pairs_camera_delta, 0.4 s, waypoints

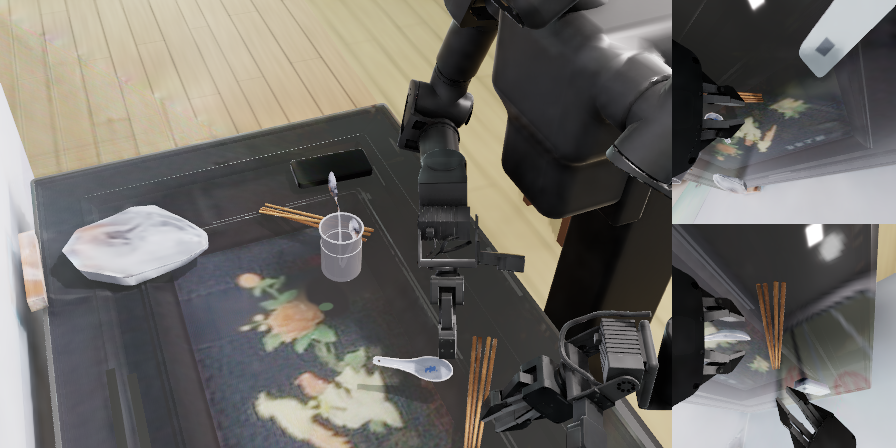R 187 209 1238, 0 100 -1, -18 -1 -98, 48. L 235 280 1082, -64 52 57, -75 -57 -33, 23. Camera 1033, 0 -73 -68

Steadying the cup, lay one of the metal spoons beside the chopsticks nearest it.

R: position x=+0 y=-54 z=-33 rotation rx=-0.8 ry=+0.2 rz=+0.2 grip=+1 | L: position x=+0 y=+0 z=+1 rotation rx=+0.1 ry=-0.1 rz=+0.0 grip=+1
